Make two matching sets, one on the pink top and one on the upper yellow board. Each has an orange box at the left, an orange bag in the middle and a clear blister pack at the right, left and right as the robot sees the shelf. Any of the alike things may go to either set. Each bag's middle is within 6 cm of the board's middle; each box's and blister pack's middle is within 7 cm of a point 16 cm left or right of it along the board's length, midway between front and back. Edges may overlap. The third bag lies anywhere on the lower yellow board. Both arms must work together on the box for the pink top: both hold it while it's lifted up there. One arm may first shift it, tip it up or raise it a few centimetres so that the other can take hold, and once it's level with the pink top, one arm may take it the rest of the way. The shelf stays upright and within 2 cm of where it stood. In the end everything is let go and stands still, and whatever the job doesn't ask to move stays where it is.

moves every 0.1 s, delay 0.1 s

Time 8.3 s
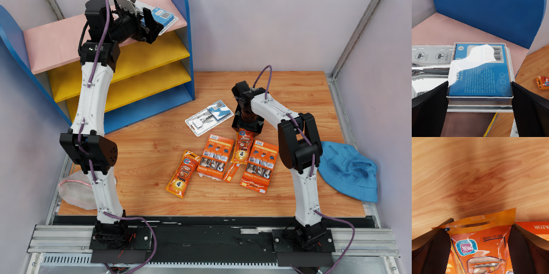C559 R535733397511595530594501465063 L456626437554510583584500446070

R498472504503500502490 L502504505
R497472505503500503490 L501502503500498499521
R497472505504499503490 L500501501500498499521
R498476505504499503490 L496494495500499499520
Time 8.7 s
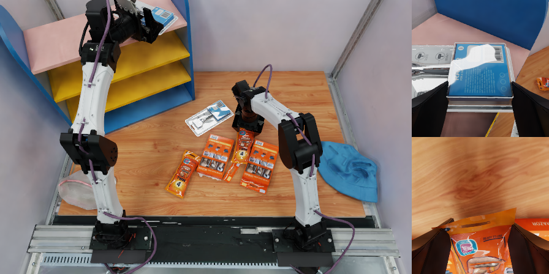C559 R535731397511595530594500465063 L456626437553510584584501446079

R499482502502499502490 L493488487
R499490501 L487485474
L481482461
R501504498 L483482462
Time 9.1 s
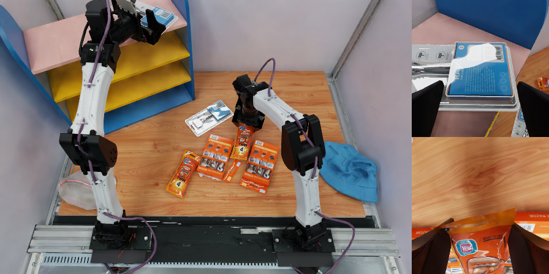C559 R534725398509594533594504465063 L456626437553510584584501446089

R501505498 L484485459501499500500
R501505499 L490492457
R501505499 L493503458501500501500
R501505499 L498501457504499501500
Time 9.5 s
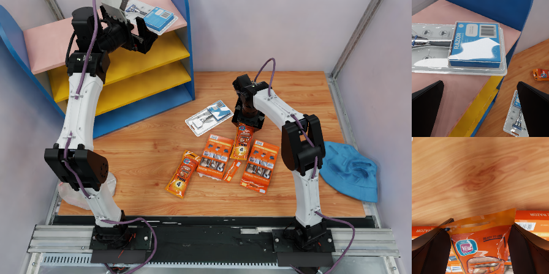C559 R534725398508594533594504465063 L451626424551514585586498448089

R501505499 L501497458507498502500
R501504499 L504502461506497502500
R501504499 L508509465505496503500
R501504499 L515515469505495504500
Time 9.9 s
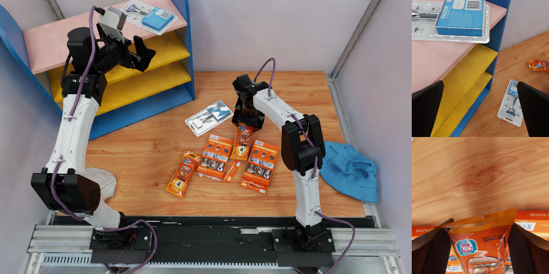C559 R534725398508594533594504465063 L450629410550513586586500450089

R501504499 L517518470506495505500
R501504499 L511509478506495504500
R501504500 L508505479508493504500
R500503500 L508505479508492504500
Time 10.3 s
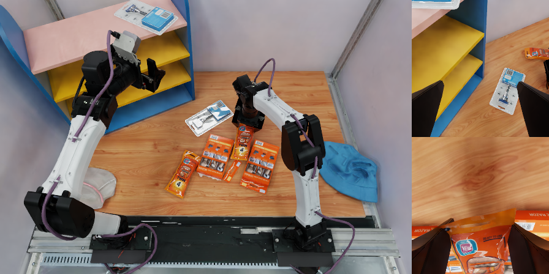C559 R534725397508594532594503466063 L457637400548516586587503451089

R500502501 L513515474507492504500
R500502501 L509509480506494503500
R500501502 L506508482507493503500
R499501501 L505510482507492503500
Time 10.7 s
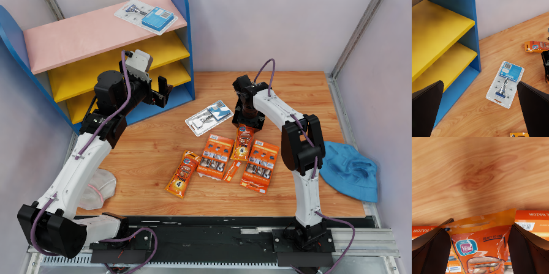C559 R534725397508594532594503466063 L462644391545516588588508454089

R499501501 L511519476506492504500
L508512481506493503500
R493496500502500501490 L506510482507491503500
R486490499503499503490 L504511483507490503500
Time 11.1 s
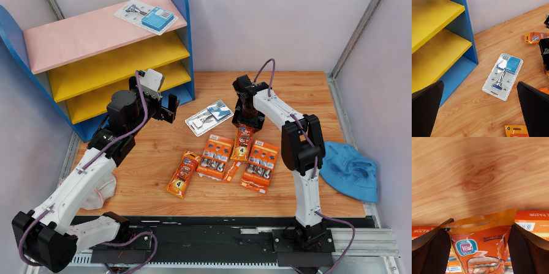C559 R534725397508594532594503466063 L467652383542516589589512456089

R481485499504499504490 L509520477507490504500
R481484498503498504490 L505513483506492503500
R471475497505498506490 L503513485506490502500
R464466497507498508490 L502513485507489502500
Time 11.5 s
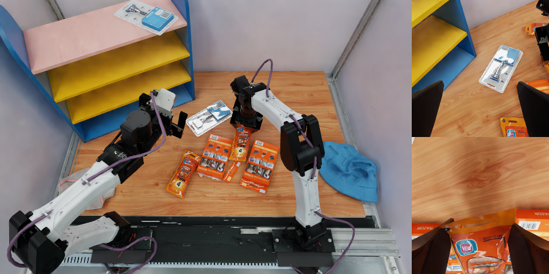C559 R531725397507594533595504468063 L472660376538516591590518460089

R457456498510498510490 L508520479506490502500
R463455500510498509490 L505515483505491502500
R463450500511499510490 L502513486506490501500
R463447501511499511490 L502514485506489501500
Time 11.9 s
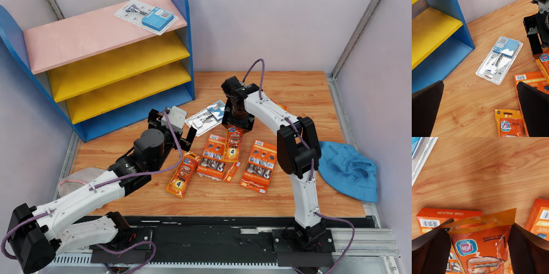C559 R523722395502594535596508472063 L476668369534516593590523463089

R459445499511499512490 L507523479506489502500
R465451498509499510490 L505519484505490502500
R464450495509498510490 L504520485504489502500
R465449494508499510490 L503520485504488502500
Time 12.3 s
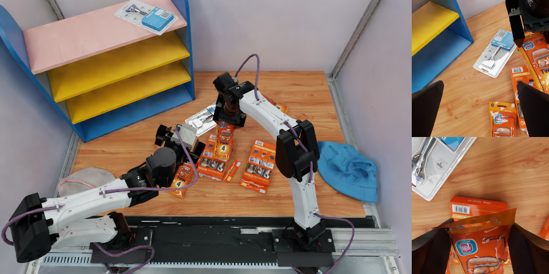C559 R512713396494590543595518476063 L480675362529514595591528469089

R463447493509498511490 L507524480504489502500
R467451493508499510490 L504522483504491502500
R470455493507499510490 L501519486504490501500
R475458493506500509490 L499513489504490500500
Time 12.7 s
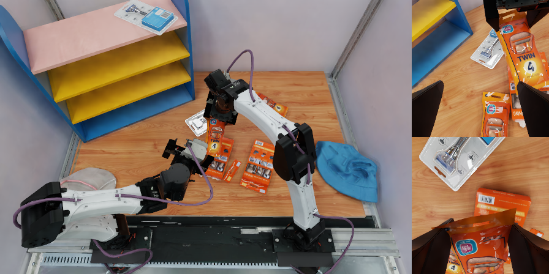C559 R503706395487587548595525480063 L485684356523513596591533474089

R477459495506500509490 L501511489503492499500
R479463494505499508490 L500512490502493500500
R482467494505499507490 L498511492502494500500
R484470494504500506490 L498510493502494500500
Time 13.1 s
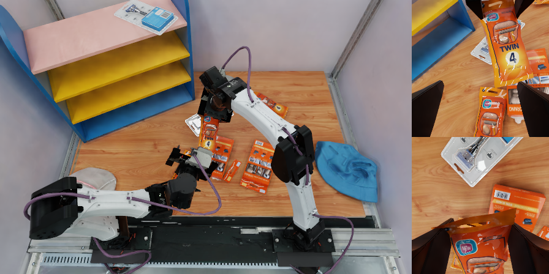C559 R497700394483584551594530483063 L486687352519510598592534479089

R486472494504500506490 L498510493501495501500
R486472495504500506490 L498509494501495501500
R486474495503500505490 L498508494501496501500
R486473496504500506490 L499509494501496501500
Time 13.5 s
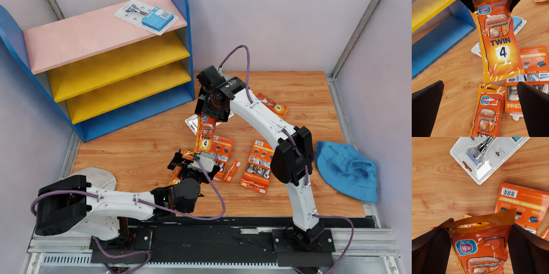C559 R495697394481583552594532484063 L487689350516509598592535482089

R487475496503500505490 L499508495501497501500
R491483495502500504490 L497507496
R493484496502501504490 L496505498
R493486497501501503490 L496504498
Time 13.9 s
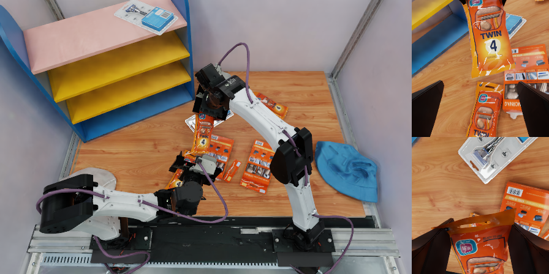C559 R493694393479582553593534486063 L488691349515508599592535483089

R493486497501501503490 L496504498
R493486497501501503490 L497504498
R494490497501501503490 L497504499
R497497497 L498503499
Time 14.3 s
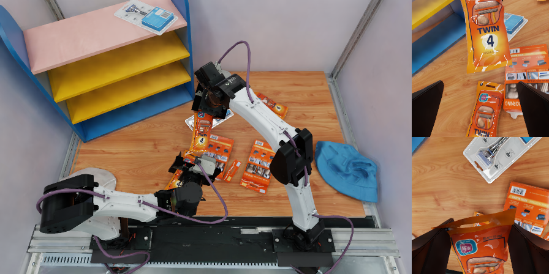C559 R492691393477581554592536485063 L487691349514508599592535484089

R500498498 L499502500
R501499499
R501499499
hold
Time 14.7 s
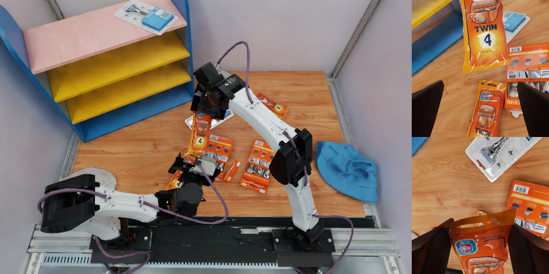C559 R491691393477581554592536485063 L487692349513508599592536485089

hold
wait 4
R501498500
R501497500
R501497500
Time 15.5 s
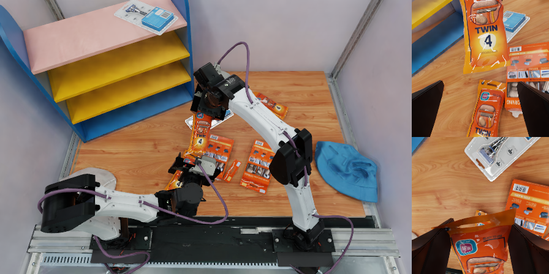C559 R491691393477581554592536484063 L487692349513508599592536485089

R501497500
R500497500 L505506512503498499500
R500498501 L509513524507495498500
L511513537507495498500
L509504544507496497500
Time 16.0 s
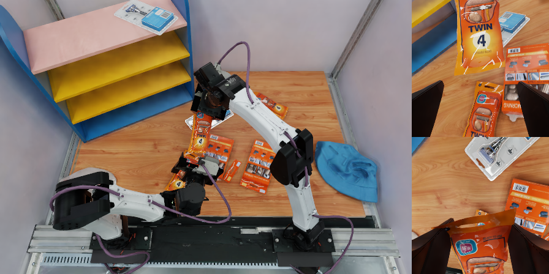C559 R491691392477581554592536485063 L489696352510507599591539488089

L509485542506499493500
L514475538506501491500
L516477527504503493500
L514484518503504496500
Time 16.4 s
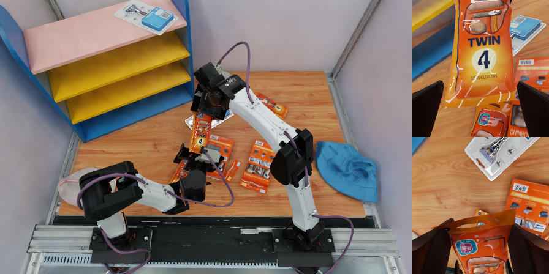C559 R491691392477581554592536485063 L489698364504503600593538495089

L511490510502504498500
L509492508501503498500
L507492507501502498500
L506491507
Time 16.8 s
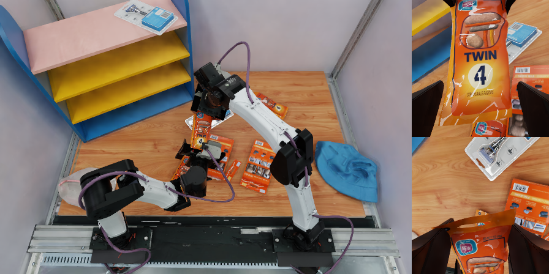C559 R491691392477581554592536485063 L490697365506502600593537493089

L506492506501501498460
L506492506501501498460
L505493505501501498460
L505495503501502499460
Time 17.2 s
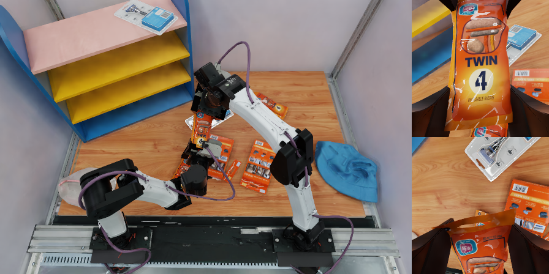C559 R491691393477581554592536485063 L491696366506501600593536494052

L505496502501502499460
L505496501501502499460
L504496501501501499460
R499501498 L504497500501501499460
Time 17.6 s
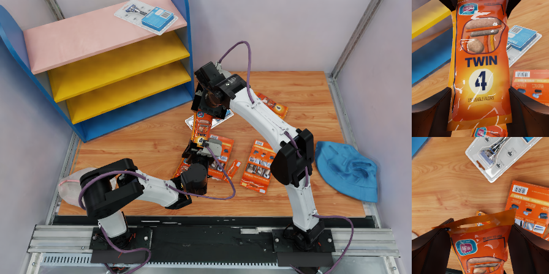C559 R492690393477580555592537485063 L491695367506501600593536494050

R498501498 L503497500
R498502498 L503497500
R498502498499499500528 L502497500
R498502498499499500528 L502497500
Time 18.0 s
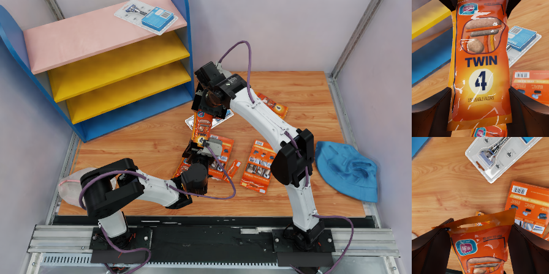C559 R492690393477580555592536485064 L491695367506501600593536494050

R498502498499499500526 L502498500
R499502499 L497503499
L493506498498498502490
R501502501 L493507498498498502490
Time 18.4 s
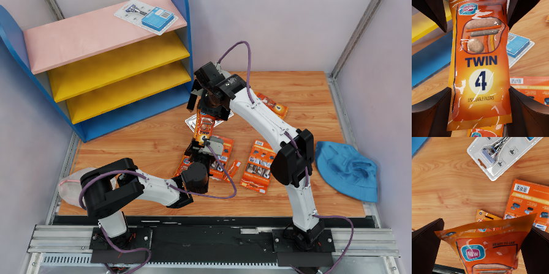C559 R491690392476580554592537486089 L493693368509499600594534492050

R501502501 L493507499498498502490
R502500501 L493507498498498502490
R503498500 L493507498498498502490
R507484497503502499500 L493509497
R511470494506503499500 L493509498
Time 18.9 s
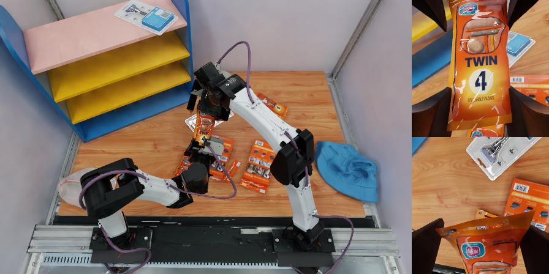C559 R491690392476581554592537485089 L493694367509500600593535491050

R513463494508503499500 L495506498
R520451493511504498500 L496504499
R527446494513505496500 L497505499
R529450495512506495500 L496506499
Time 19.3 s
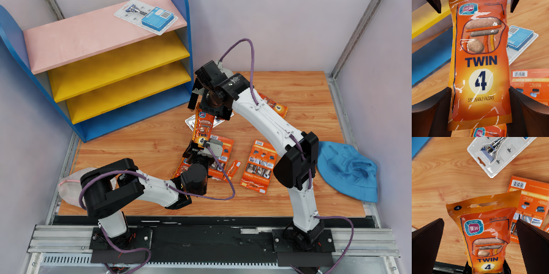C559 R493683390477579557592537486089 L492696367509502600592537491050

R536457497512507490500 L491505498501499497490
R543464499512508485500 L485504497501499497490
R541474500510507484500 L485502498501499497490
R541478500510506484500 L476492499501498495490
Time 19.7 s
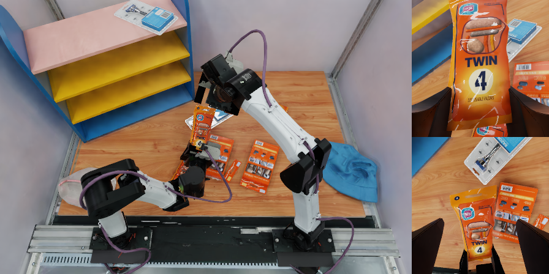C559 R501672389485574566593533484089 L489699366509503600591540491050

R539479501510505484500 L468481500502497492490
R536480501509505486500 L465477500502497491490
R530486500506504488500 L466473503500496491490
R524494500504503489500 L469475506498495492490
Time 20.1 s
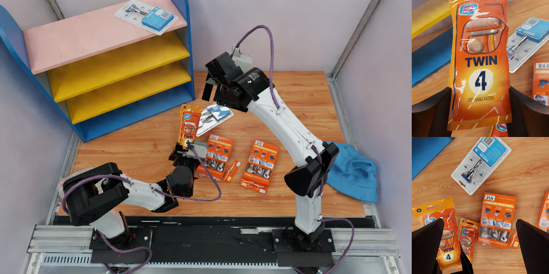C559 R508666389495569572595526482089 L478695366503502600594535496050

R519498500502502491500 L470477507496495494490
R516498501502502492500 L471476508494493493490
R515498500502501493500 L475475510493492493490
R514498500501501494500 L478470513493491492490
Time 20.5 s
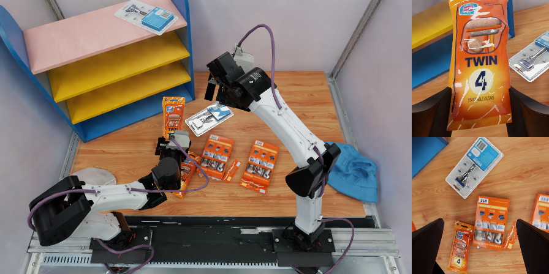C559 R510666389498568573596523481089 L466686368495503600596527504050

R513498500501501494500 L487478510494494494490
R512498500501501495500 L485479509494494494490
R512497500502501495500 L483479509493493494490
R510497501502501496500 L478469512493491491490
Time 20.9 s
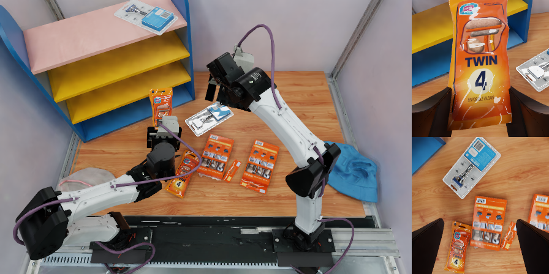C559 R511666389499568573596521482089 L461679371487508599597521511050

R509498501501501497500 L483471509496493491490
R505499501 L483472508496493491490
R503501501 L481475508494492492490
L478470511494491491490
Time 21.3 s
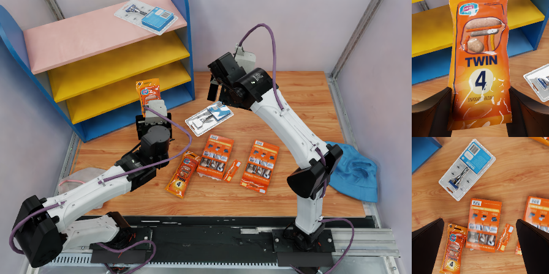C559 R513665389501567574597518482089 L453670375478515596597515520050

L482472510496492492490
L486481507495494493490
L490488505494496495490
L490487506495495495490
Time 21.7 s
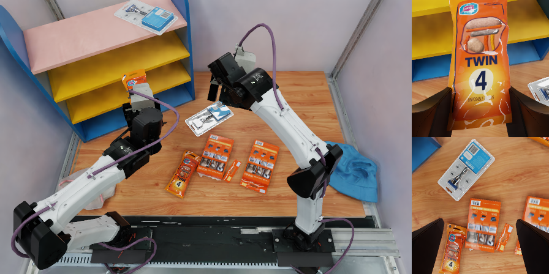C559 R513665389502567574597518482089 L446661378470520593595508529050

L491484506497495494490
L493486505498496495490
L495487505499497496490
L496489505499498496490
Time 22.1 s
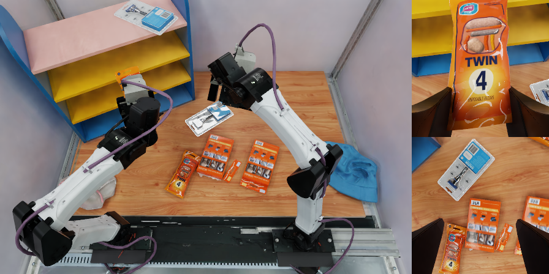C559 R513665388502567574597518482089 L443658379466525591594506533050

L496487505500498496490
L496486505500498496490
L496485505501498496490
L498488505501498496490
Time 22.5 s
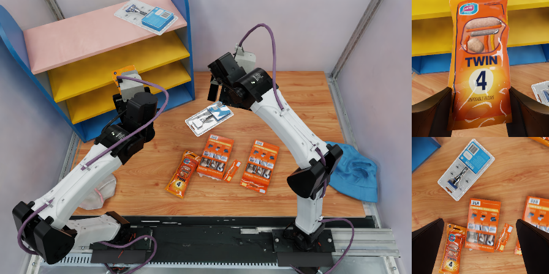C559 R513665388502567574597518482089 L441656380464528589593505536050

L500490504502499497490
L502492504502499497490
L502492504502500498490
L502492504502500498490
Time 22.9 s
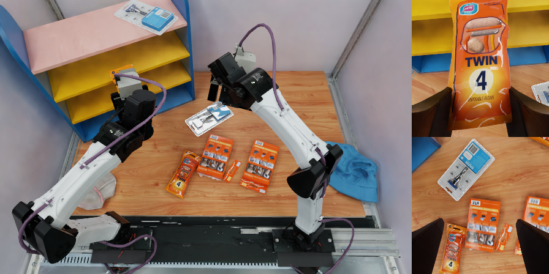C559 R513665388502567574597518482089 L440656380464529589593505537050

L502491504502500498490
L502492504502500498490
L501494502
L500497501
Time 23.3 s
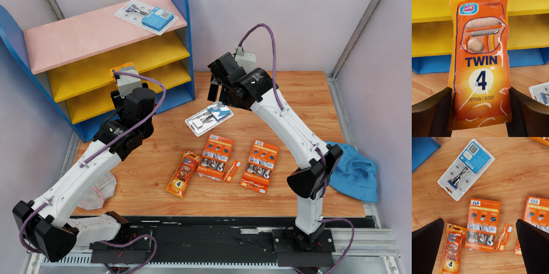C559 R513665388502567574597518482089 L441654381464528589593503536050

hold
hold
L495500514
L489501528
L484502540
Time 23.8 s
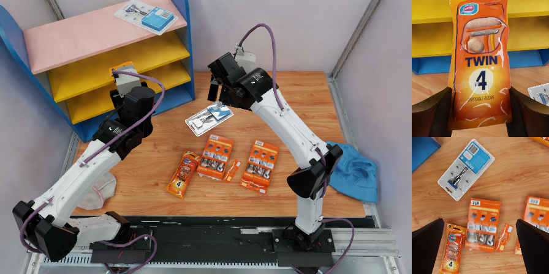C559 R513665388502567574597518482089 L439654382464529589593502537050

L491500532
L495497532502504501490
L494493534503504500490
L490492542504504500490
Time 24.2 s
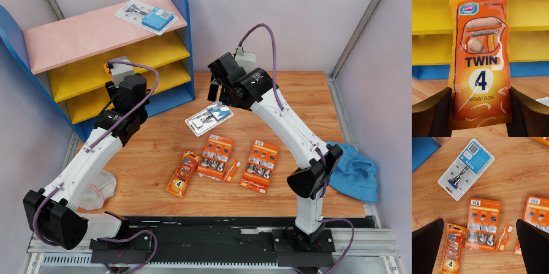C559 R513665388502567574597518482089 L434657391461531587591503540050

L491494533503503501490
L493497533503504502490
L494495535503504501490
L491492541504504501490
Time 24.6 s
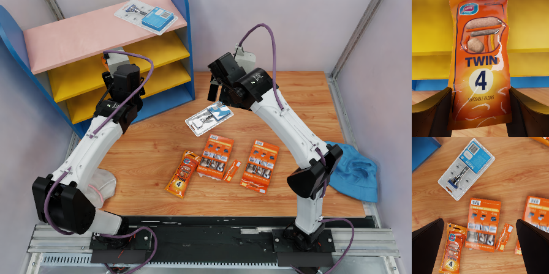C559 R513665388501567574597518482089 L429658403462532587592502540050

L485496545503503501490
L486499544503503502490
L493497533503504502490
L496498528504504502490
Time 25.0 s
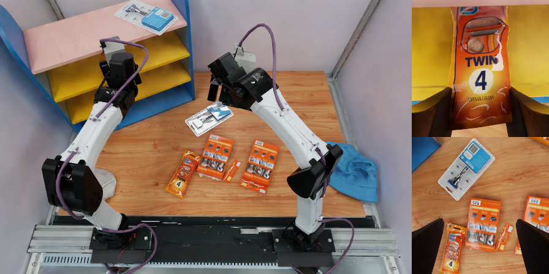C559 R513665388501567574597518482089 L424660415461532587591502540050

L497498524504504502490
L497499520503503502490
L498502516502502502490
L500502509501502502490
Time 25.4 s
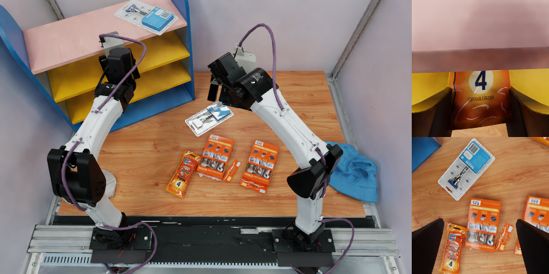C559 R513665388501567574597518482089 L422660422462530588592500539050

L502502504
L502502501500502502540
L502502500500502502540
L508500486500502502538
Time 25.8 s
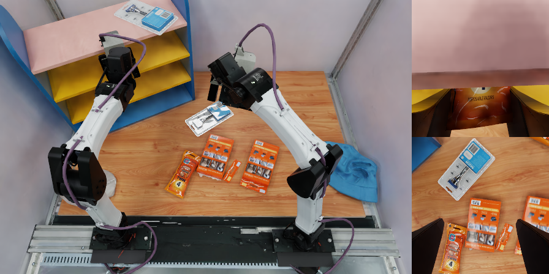C559 R513665388501567574597518482089 L422660423463529588592500539068

L513498472500502502505
L518500459499503502500
L520500450499503502500
L518501457
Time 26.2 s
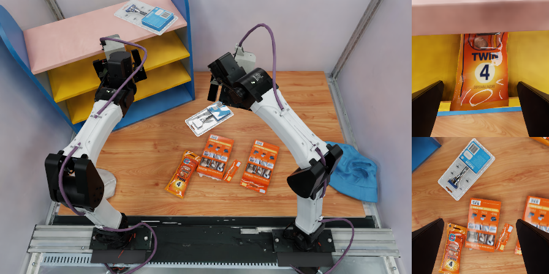C559 R513665388501567574597518482089 L425659417465529589593500537089

L515509459498502501500
L515518459496503501500
L514524461495504502500
R502503503500499500500 L516527460495506502500
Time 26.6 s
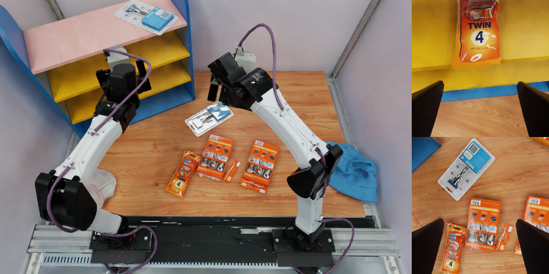C559 R513665388501567574597518482089 L430660405469529590595501533089

R504506506500497500500 L516527461496507501500
R506508508500496499500 L517532460496508501500
R511510516501491499500 L519533461496509501500
R514509522503486500500 L520533463496510501500
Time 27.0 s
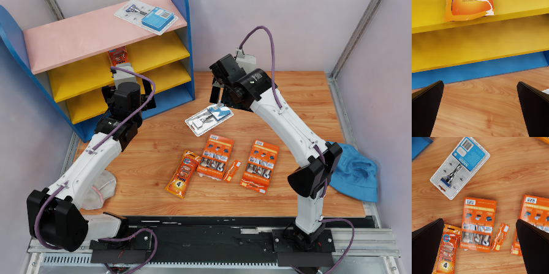C559 R516671390503570571597514482089 L435667394475532591597503526089

R517510527504482501500 L521533465497511500500
R511499522506484502500 L516526474498509500500
R507495524508482503500 L517527474498509499500
R506497526508480503500 L518527473498510499500
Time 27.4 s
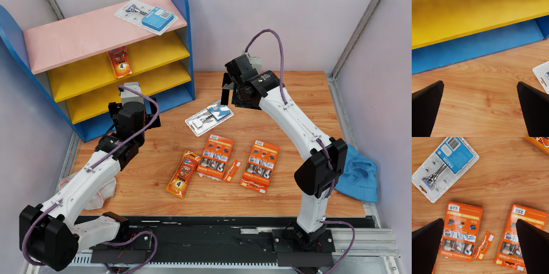C559 R524680396499574567599511490089 L440675384483536592598504517089

R510503528507478502500 L521534467497511499500
R509499525507482502500 L517527473498509500500
R509501526508482501500 L517526474498509499500
R506505527507480501500 L517529473497510500500
